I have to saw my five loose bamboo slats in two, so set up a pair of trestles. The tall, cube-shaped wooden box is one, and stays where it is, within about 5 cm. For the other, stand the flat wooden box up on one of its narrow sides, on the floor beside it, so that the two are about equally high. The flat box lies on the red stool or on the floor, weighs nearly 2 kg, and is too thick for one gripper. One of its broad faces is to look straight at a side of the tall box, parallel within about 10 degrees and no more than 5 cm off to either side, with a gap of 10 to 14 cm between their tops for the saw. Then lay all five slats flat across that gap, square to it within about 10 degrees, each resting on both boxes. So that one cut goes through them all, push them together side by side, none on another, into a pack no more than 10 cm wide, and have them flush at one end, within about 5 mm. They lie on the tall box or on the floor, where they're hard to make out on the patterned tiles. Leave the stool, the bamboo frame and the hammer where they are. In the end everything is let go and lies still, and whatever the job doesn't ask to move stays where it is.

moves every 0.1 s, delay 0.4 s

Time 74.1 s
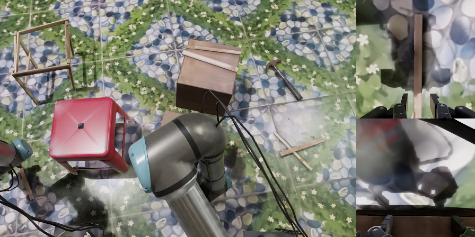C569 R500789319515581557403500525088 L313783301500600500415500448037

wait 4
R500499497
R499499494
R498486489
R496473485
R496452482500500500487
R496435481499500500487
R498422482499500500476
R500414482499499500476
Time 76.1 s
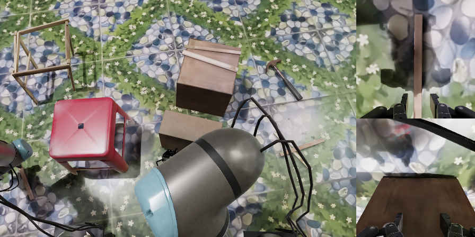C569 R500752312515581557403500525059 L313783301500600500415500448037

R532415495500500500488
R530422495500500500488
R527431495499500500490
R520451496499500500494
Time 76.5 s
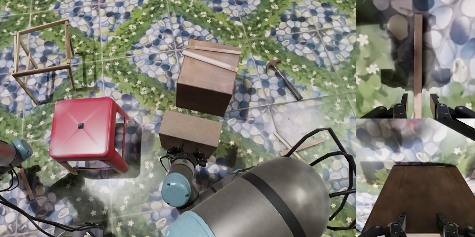C569 R506734311515581557403500525049 L313783301500600500415500448037

R513470497
R507484497
R503493498
R501498499
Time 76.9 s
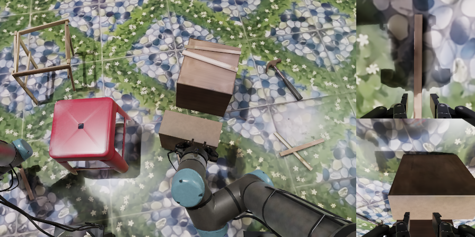C569 R513715311515581557403499525038 L313783301500600500415500448037

hold
hold
R502502502
R508506509498503500500
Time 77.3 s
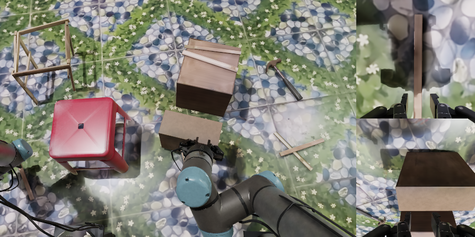C569 R515709310515581557403500525035 L313783301500600500415500448037

R518513520496506500500
R531522533493510500500
R546532545490514500500
R563541555487518501500
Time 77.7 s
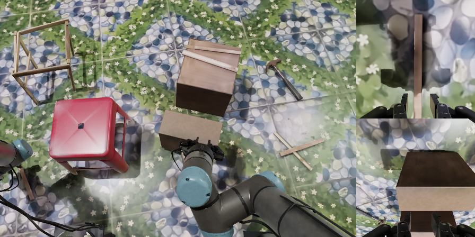C569 R516709310515581556403500525035 L313783301500600500415500448037

R581550562485522503500
R599559564483525505500
R582548549486520504500
R594555545485522506500
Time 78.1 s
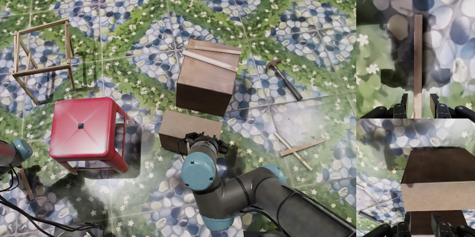C569 R522713317519584551405501532035 L313783301500600500415500448037

R608561540485524508500
R588550529488520507500
R604559525488523509500
R617566516487525512500
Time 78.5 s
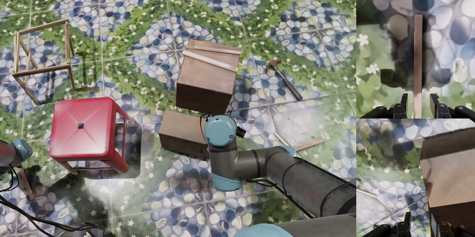C569 R542725332524590536413504549035 L313783301500600500415500448037

R596554510490521510500
R609562502490523512500
R616567492490525513500
R593554491493520511500
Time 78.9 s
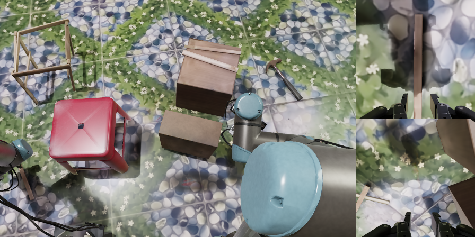C569 R566738340524595521423505564035 L313783301500600500415500448037

R600560482493522512500
R600562474494523514500
R603566466494524515500
R580553470496519512500
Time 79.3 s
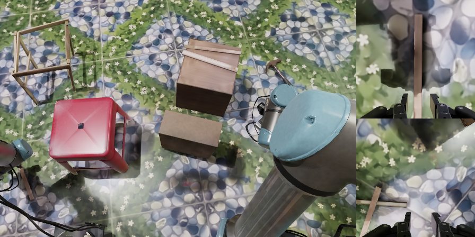C569 R592752342517598509436504577035 L313783301500600500415500448037

R574550467497518511500
R564545467498517510500
R555541468498515509500
R543533473499512507500
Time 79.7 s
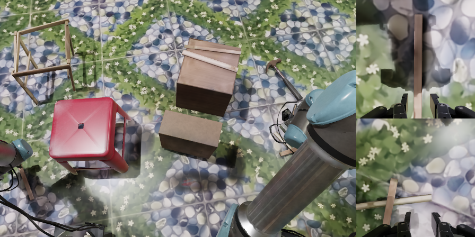C569 R616767337507600501452502587035 L313783301500600500415500448037

R528523481499508505500
R516515488499505503500
R507509494
R503505497
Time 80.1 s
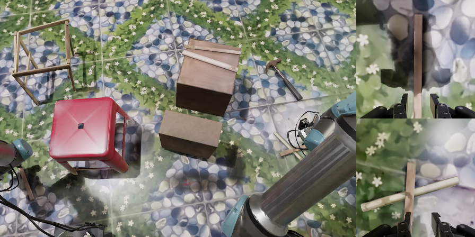C569 R633777329499600499465501593035 L313783301500600500415500448037

R500504498
R500503499
R499502499
hold
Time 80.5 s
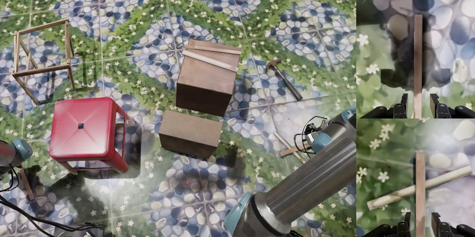C569 R638781326495600498469500595035 L313783301500600500415500448037

hold
hold
hold
hold
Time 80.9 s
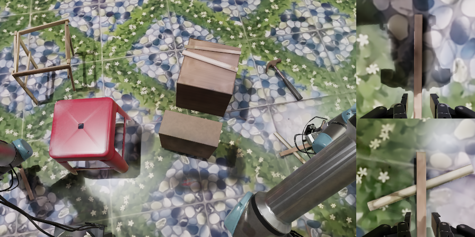C569 R638782325495600498470500595035 L313783301500600500415500448037

L503505497
L506509495
L508514493500501500500
L508512494
L506515496
L504517497
L502520499
L501520499
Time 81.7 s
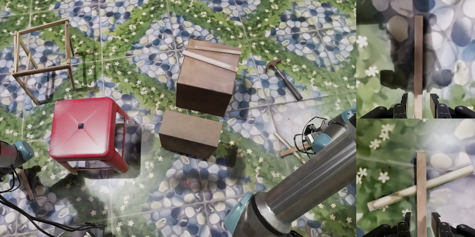C569 R638782325495600498470500595035 L314785300500600500415500448037

L500520501
L500515501
L500510501
L500505501500500500463
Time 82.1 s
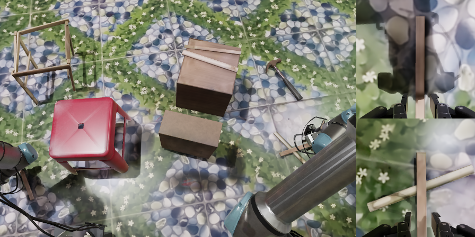C569 R638782325495600498470500595035 L315789299500600500414500449037

L500502501500500500463
L500501501500500500463
hold
L500499500500500500472
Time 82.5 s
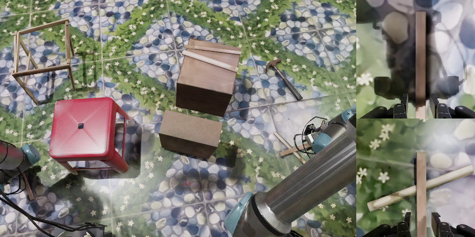C569 R638782325495600498470500595035 L315793299500600500414500449037

L500499500500500500486
L500499500500500500487
L500499500500500500487
hold
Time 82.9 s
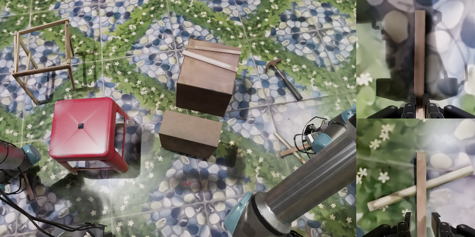C569 R638782325495600498470500595035 L315794299500600500414500449013

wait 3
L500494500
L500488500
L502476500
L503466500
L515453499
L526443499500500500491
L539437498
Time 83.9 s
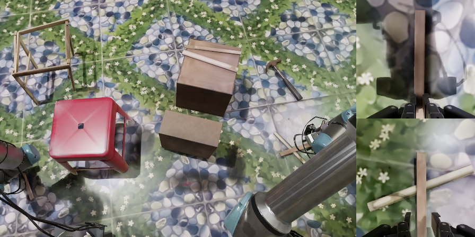C569 R638782325495600498470500595035 L315792299500600500414500449013

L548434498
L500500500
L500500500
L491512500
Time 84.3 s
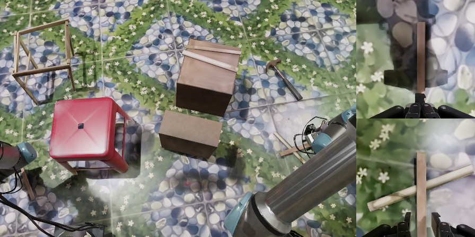C569 R638782325495600498470500595035 L318782299500600500414500449000

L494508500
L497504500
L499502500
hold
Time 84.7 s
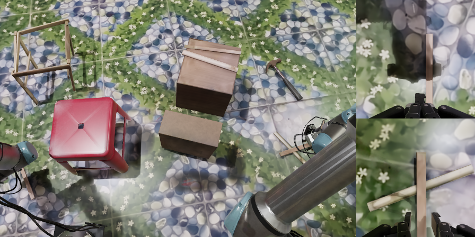C569 R638782325495600498470500595035 L323774299500600500414500449000

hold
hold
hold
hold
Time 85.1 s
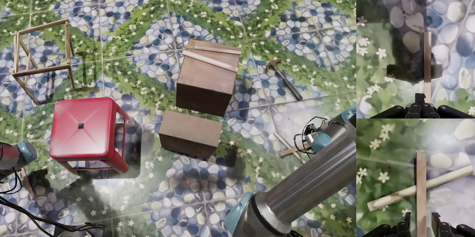C569 R638782325495600498470500595035 L322775299500600500414500449000

L501503495500500500534
L502506490500500500534
L504510485500500500534
L504511483500500500534
L505512481500500500524
L505513481500500500509
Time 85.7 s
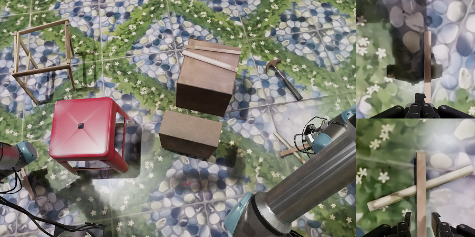C569 R638782325495600498470500595035 L322776299500600500414500449000

L505513480
L505514480
L505514479
L506514479
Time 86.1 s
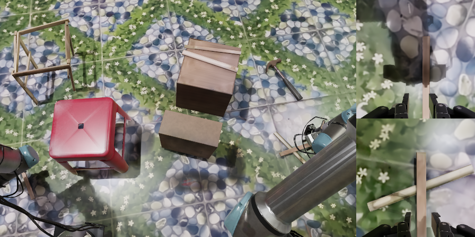C569 R638782325495600498470500595035 L323778296500600500414500449034

L505511483
L505510484
L504510485
L504510485500501500500
